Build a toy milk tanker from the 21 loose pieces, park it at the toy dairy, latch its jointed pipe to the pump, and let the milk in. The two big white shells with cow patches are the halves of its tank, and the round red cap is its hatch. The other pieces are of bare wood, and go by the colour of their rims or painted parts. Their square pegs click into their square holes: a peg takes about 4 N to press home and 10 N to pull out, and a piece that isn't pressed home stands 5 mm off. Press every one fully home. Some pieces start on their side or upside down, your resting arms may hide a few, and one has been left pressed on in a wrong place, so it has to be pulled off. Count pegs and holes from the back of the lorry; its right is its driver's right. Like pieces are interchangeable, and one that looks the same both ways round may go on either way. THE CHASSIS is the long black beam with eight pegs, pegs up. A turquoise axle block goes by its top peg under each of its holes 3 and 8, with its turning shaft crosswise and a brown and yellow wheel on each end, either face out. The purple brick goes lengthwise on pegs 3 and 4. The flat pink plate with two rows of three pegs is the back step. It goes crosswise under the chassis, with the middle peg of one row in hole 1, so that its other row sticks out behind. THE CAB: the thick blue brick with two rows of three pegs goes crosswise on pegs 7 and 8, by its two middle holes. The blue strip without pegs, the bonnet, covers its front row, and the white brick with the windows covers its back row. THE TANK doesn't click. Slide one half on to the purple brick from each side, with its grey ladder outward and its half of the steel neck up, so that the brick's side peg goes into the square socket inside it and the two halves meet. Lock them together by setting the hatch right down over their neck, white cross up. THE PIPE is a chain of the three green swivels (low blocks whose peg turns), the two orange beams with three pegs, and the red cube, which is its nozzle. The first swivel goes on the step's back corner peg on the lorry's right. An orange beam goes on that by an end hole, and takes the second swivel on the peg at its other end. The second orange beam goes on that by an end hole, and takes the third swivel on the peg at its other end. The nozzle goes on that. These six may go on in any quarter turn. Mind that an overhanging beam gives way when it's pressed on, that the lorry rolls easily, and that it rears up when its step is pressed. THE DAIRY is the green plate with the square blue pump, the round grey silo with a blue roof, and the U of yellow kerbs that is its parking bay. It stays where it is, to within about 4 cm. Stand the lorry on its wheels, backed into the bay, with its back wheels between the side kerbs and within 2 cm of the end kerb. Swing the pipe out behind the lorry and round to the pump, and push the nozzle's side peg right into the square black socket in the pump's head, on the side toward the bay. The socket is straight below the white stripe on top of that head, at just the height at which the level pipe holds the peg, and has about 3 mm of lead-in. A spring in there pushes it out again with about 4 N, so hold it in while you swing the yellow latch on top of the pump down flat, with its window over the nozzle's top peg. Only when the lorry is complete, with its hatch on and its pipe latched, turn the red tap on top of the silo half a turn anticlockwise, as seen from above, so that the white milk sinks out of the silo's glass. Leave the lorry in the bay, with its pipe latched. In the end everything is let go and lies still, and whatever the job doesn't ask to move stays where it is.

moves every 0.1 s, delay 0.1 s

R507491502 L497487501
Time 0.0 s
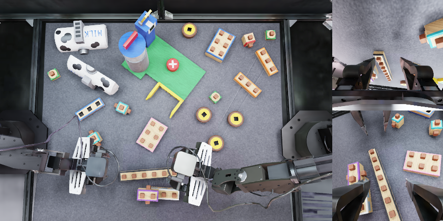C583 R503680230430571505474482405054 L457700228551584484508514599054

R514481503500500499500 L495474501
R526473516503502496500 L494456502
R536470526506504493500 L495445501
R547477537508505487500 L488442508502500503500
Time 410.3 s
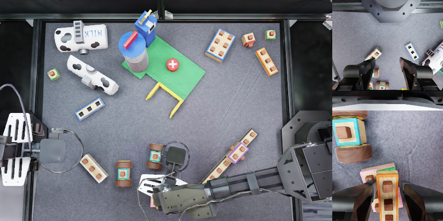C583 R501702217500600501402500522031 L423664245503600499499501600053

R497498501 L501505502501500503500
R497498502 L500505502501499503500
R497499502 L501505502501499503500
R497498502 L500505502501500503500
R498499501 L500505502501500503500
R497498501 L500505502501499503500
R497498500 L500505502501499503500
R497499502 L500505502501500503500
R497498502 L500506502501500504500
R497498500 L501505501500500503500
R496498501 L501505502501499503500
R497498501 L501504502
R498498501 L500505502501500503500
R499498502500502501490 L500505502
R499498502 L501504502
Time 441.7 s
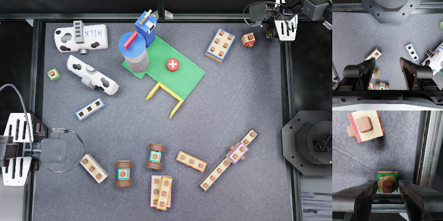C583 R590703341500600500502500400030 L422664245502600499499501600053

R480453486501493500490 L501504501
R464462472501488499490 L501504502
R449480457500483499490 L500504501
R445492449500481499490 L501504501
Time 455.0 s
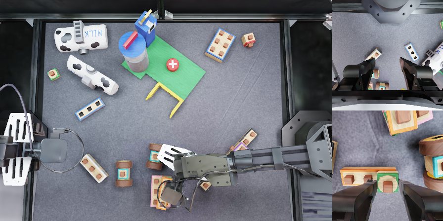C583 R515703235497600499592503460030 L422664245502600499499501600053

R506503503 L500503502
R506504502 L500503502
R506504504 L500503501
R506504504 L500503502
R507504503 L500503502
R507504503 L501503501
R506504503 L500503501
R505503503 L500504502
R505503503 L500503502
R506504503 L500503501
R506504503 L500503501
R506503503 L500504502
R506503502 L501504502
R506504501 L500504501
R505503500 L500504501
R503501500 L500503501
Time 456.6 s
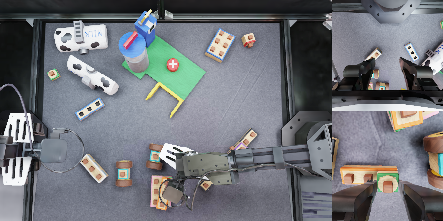C583 R516704235498600500591501460030 L422664245502600499499501600053

R502501499 L500503501
R502501499 L500504502
R502501499 L500503501
R502501500 L500503501
R502501500 L500503501
R502501499 L500504501
L500504502
R502501500 L501503502
L500503501
R501501499 L500503501
R502501500 L500503502
R502504500 L500503502
R501506500 L500504501
R502509499 L501503502
R503511500 L500503501
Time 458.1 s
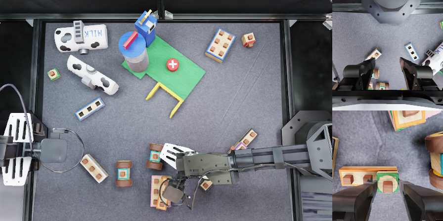C583 R516705235498600500591502460030 L422664245502600499499501600053

R503512499 L500504501
R503512500 L501502502
R502510500 L501503502
R502510499 L500503501
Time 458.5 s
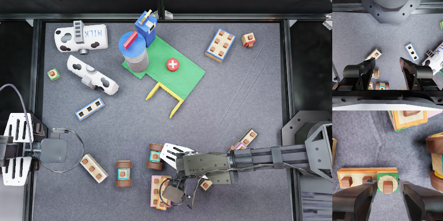C583 R516706235498600499591502460030 L422664245502600499499501600053

R503510500 L501503501
R502508499 L501504502
R502509499 L501503502
R502509500 L500503501
R501505499 L500503502
R500501499 L501503502
L501503502
L500504501
L500504501
L500504502
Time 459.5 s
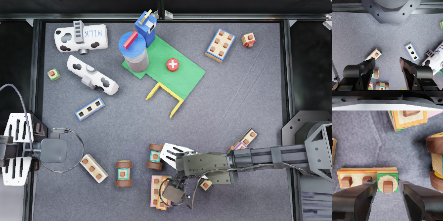C583 R516706235498600500591501460030 L422664245502600499499501600053

L500503501
L501503501
L501503501
R501502500 L500504502
R501502500 L500503502
L501503501
L501503502
L500504502
L500504502
R501502500 L500504501
L501503501
L500504501
L500503501
R500502501500500500514 L500504501
R500501500500500500506 L501503501
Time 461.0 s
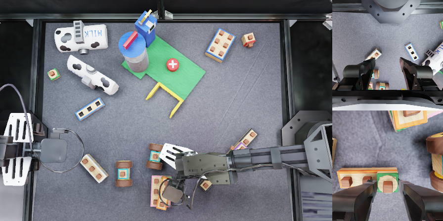C583 R516706235499600500592501460031 L422664245502600499499501600053

L500504501
L500503501
L501503502
L500503501
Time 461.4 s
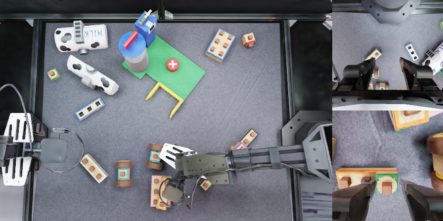C583 R516706235499600500592501460037 L422664245502600499499501600053

L500503501
R501487499 L500504502
R500473500 L500503501
R498455500 L500504502
R494440501500501503500 L500504501
R487440513495513510509 L501503501
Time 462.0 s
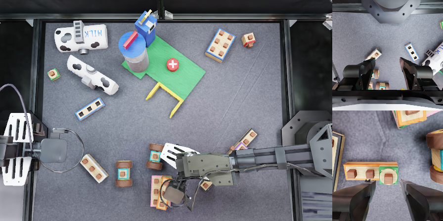C583 R517696236501600501591499460036 L422664245502600499499501600053

R482448526489524516509 L500503501
R477464549486538524514 L500504502
R478480564484547528509 L501503502
R486491573486550528505 L501503501
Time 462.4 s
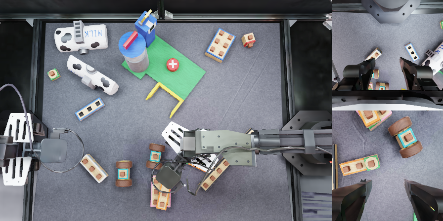C583 R511685249476597490568509427052 L422664245502600499499501600053

R492493577489549527500 L500503501
R502492577493546525500 L500503501
R510493577495545523500 L500503502
R519494575497543521500 L501504502
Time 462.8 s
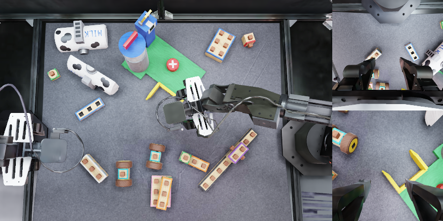C583 R510684276446584503513512401052 L422664245502600499499501600053

R526494573500541520500 L500504501
R535494570501538518500 L500503501
R541495567501536517500 L500504501
R548495564502536516500 L500504502
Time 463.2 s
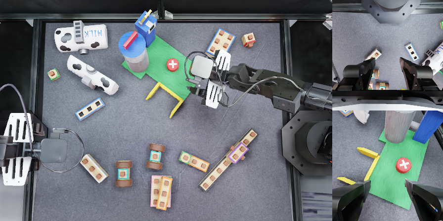C583 R521683301437572531464508407052 L422664245502600499499501600053

R554496561503537514500 L500503502
R560497554505536512500 L500504501
R564496550507535511500 L500504501
R568497544508535508500 L500504502
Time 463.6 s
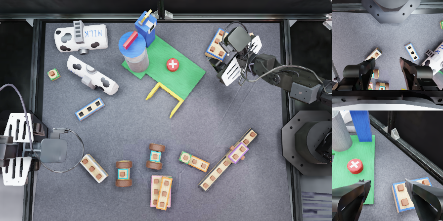C583 R540683321447561559427503432052 L422664245502600499499501600053

R572498540508535507500 L500503501
R569501534507532506500 L500504501
R567504532507530506500 L500503501
R543518519504519503500 L501503502
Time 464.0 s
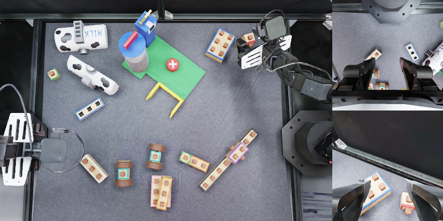C583 R561683332467552579408501461052 L422664245502600499499501600053

R520530509502508500500 L501503502
R505533502 L500504502
R502530500 L500503501
R501519500 L500503501
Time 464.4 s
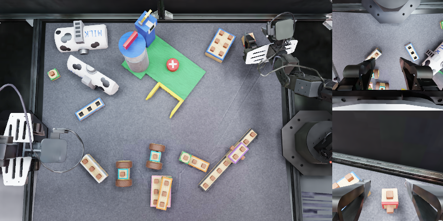C583 R569693337477550584404499474052 L422664245502600499499501600053

R501510498 L501503502
R500503499 L500503501
R501502499 L500504502
R500502498 L500504502
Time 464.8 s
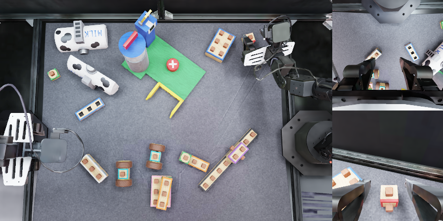C583 R569695337477550584404500473052 L422664245502600499499501600053

R501502498 L500504501
L500504501
R501502500 L500504502
L500503502
L500503501
L500504501
L501503501
R501502499 L500503501
R501501499 L501503501
L501503502
L501503501
R501506500 L500503501
R500512501 L501503501
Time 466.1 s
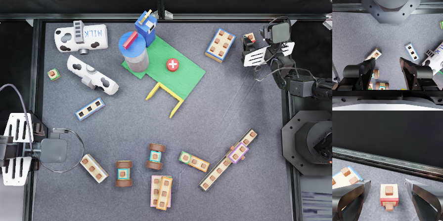C583 R569696336477550584404500473052 L422664245502600499499501600053

R500516501 L501503502
R500517501 L500504501
R500511500 L501503501
R499509500 L500503501
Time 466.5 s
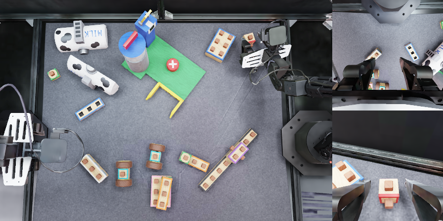C583 R569701337477550583404500473052 L422664245502600499499501600053

R499510500 L500503502
R500510500 L500503501
R498506500 L501503502
R499506500 L500503501
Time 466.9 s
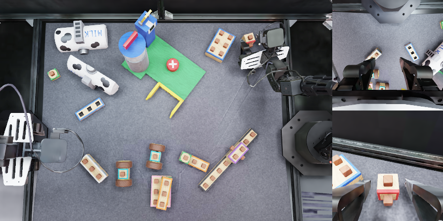C583 R569705337477550583404501473052 L422664245502600499499501600053

R498506500 L500503501
R498506501 L501504502
R497505501 L501503501
R498502501 L500503501
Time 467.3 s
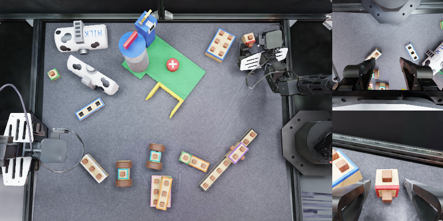C583 R570708336477550583404501473052 L422664245502600499499501600053

R497500500 L501503501
R496498502 L501503501
R497498501 L500503501
R498499502 L501503501
R498499501 L500503501
R498498501 L500504501
R498498502 L501503502
R498498501 L500503502
R497497502 L500503502
R498498501 L500503501
R497497501 L500504501
R498498502 L501503501
R497496503 L501503501
R496496504 L500503501
R496495504 L500504502
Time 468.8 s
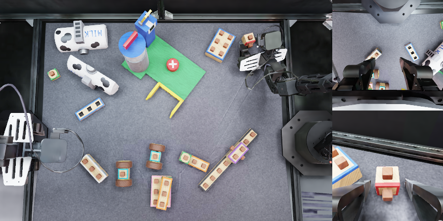C583 R570708336477551583404501473052 L422664245502600499499501600053

R495494504 L500503502
R497494504 L500504501
R496494503 L500504502
R496494504 L500503502
R497495504 L500503502
R496494503 L500503501
R496494504 L501503501
R497495503 L500503501
R496494503 L500503501
R496495503 L500504501
R497494503 L500503501
R497495503 L501503502
R496495503 L501504502
R497496503 L500503501
R497494504 L500503502
R496494503 L501503501
R498496503 L500503501
R496494503 L500503502
R497495503 L500503501
R497495504 L500504501
R496494504502500501460 L500503501
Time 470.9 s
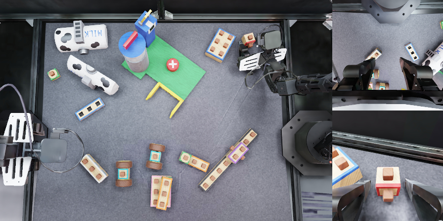C583 R569708336477551583404501473052 L422664245502600499499501600053

R497495503501500501460 L501503502
R497495503501501501460 L501503502
R496495503501500501469 L500504501
R496495504501500501469 L500503501
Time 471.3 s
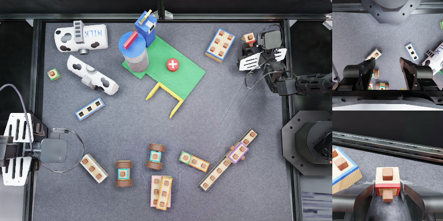C583 R570708337478551583403500474031 L422664245502600499499501600053

R496495503502499501469 L500503501
R496495503 L500503501
R497496503 L501504501
R498495503 L501503502
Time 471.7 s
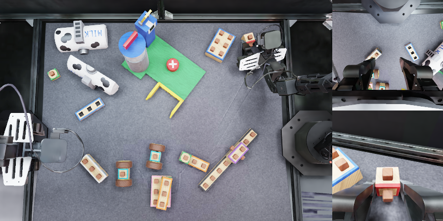C583 R569708337477551583404501473031 L422664245502600499499501600053

R497496503 L501503501
R497495503 L500504501
R497496503 L500504501
R498497502 L500503502
R497496503 L500503501
R498496502 L500503502
R498497502 L500503501
R497496502 L500503501
R498497503 L501503501
R497497503 L501503501
R498496502 L501503502
R498496502 L500503501
R497496502 L501503502
R498496503 L500503502
R498485502 L501503501
R497472503 L501503502
R497457501 L501503501
R496447501500500501490 L501503502
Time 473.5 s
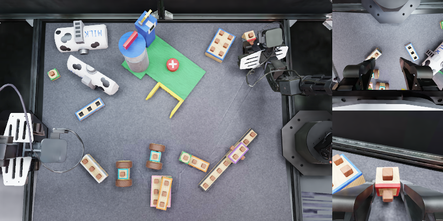C583 R569701337477550583404501473031 L422664245502600499499501600053

R478452493495495503490 L500504502
R459459488491490504490 L500503502
R440474479486484508490 L500503501
R428483475483480513490 L501503502
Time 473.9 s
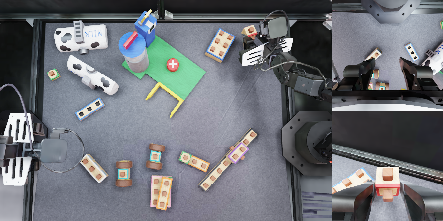C583 R559688332468558575407496463031 L422664245502600499499501600053

R427489471481479510490 L501503501
R429491468482478504490 L500504501
R440493469485480500490 L500504501
R455494474490486496490 L500503501
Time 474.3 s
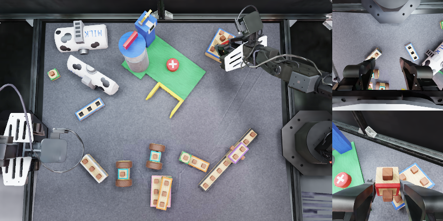C583 R536687321447569549419477446031 L422664245502600499499501600053

R455494470491486492490 L500503502
R449492460489481491490 L500504502
R445492449487477491490 L500503501
R450492443484478492490 L500504501
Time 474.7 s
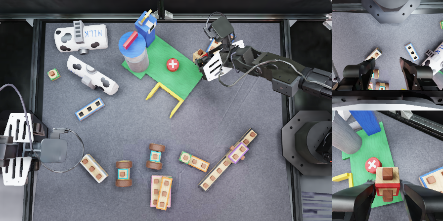C583 R521687307448581527428475435031 L422664245502600499499501600053

R454491439482479491490 L500503502
R462492433482478488490 L500504501
R469491430483478485490 L501503501
R478490427485477481490 L500504502
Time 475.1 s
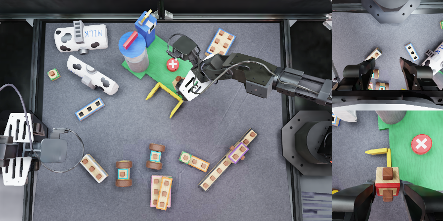C583 R508687284460591495442470424031 L422664245502600499499501600053

R485491426486477479490 L500503501
R497491426489477474490 L500503501
R505489426492476471490 L500503501
R517488429498476465490 L501503502
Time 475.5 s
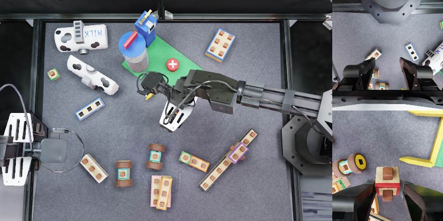C583 R507687258496596474454475415031 L422664245502600499499501600053

R524487432503476462490 L500504502
R525495446506479466490 L501503502
R523505457507482472490 L501504502
R513511477505490484490 L500504501
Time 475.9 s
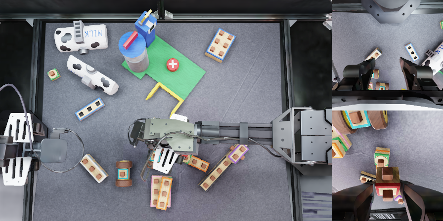C583 R516689238544588484472497404031 L422664245502600499499501600053

R505513490502495494490 L500503501
R498505499 L500503502
R498499499 L500504501
R499495499 L500503502
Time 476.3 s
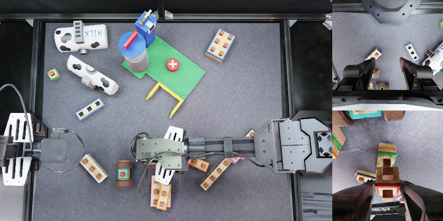C583 R517694235549586488475501403031 L422664245502600499499501600053

R499494499 L500503502
R500494500 L501503502
R500494500 L500503501
R500494500 L500503501
R500493499 L500504501
R499494500 L500503501
R500493498 L500504501
R500493500 L501503501
R499493499 L500503501
R499493499 L500503502
R499495498 L500503501
R500498497 L500503502
R500497497 L500503501
R500496497 L500503501
R500494497 L501503501
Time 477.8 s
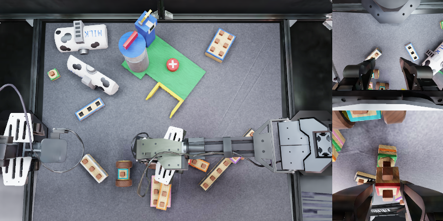C583 R517695235549586488475501403031 L422664245502600499499501600053

R500494498 L501503502
R500494498 L501503501
R499493498 L501504502
R500494499 L500503501
R500493498 L500503502
R500493498 L500503501
R500494497 L500504502
R500493497 L500503501
R500493497 L500503501
R500493498 L501503501
R500493497 L500503501
R499494498 L501503502
R500494498 L500502502
R499494498 L500503501
R499494498 L501503501
R499495498 L500503501
R499494498 L500504502
R499495498 L500503501
R499494498 L500503502
R500495498 L501503502
R499493498 L500503501
R499495498 L501503501
R500497497 L500503501
R499498497 L501503502
R500499498 L500504501
R500499498 L500504501
R500499497 L500503501
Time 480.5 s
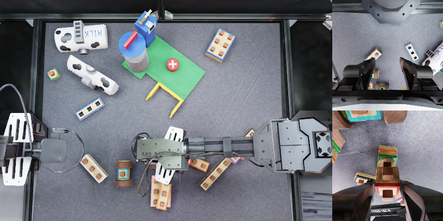C583 R518696235549586488475501403031 L422664245502600499499501600053

R500499497 L500503501
R499500497 L500504501
R500501498 L501503502
R501501497 L500503502
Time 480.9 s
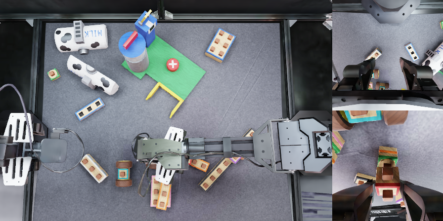C583 R518697235549586488474501403031 L422664245502600499499501600053

R502501497 L500504501
R501498499 L501503502
R501497498 L501504501
R500498498 L500504501
R500497497 L500503501
R501498498 L500504501
R501498498 L500504501
R501498498 L500503501
R500498498 L500503502
R500497498 L500503501
R500498497 L500503501
R501498498 L500504501
R500499498 L501503501
R501498498 L501503502
R501498498 L500504501
R500497498 L501503502
R500497498 L500504502
R501498498 L500503501
R501498497 L501503502
R501498497 L501503501
R500498498 L500504501
R500498498 L500503501
R499499498 L500503501
R499499497 L501503501
R498500498 L501503502
R498499498 L501503502
R498500497 L500503501
R498499497 L500504501
R499499498 L500503502
R498500498 L500504502
R498499497 L501503501
R498499498 L500503501
R498500498 L500503501
R498500497 L500504502
R499499498 L500503502
R498499498 L501503502
R498499498 L501503502
R498499499 L501503501
R497499499 L500503502
R497500500 L500503502
R497500500 L501503501
R496499500 L500503501
R496499500 L500503501
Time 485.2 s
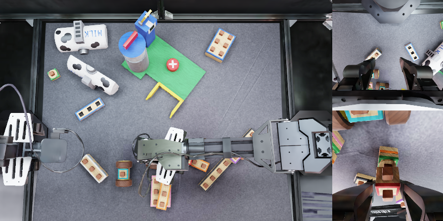C583 R518697235550586488475501403031 L422664245502600499499501600053

R496500500 L500503501
R496500501 L500503501
R497499499 L500503501
R496499500 L501503502
R496499499 L500503501
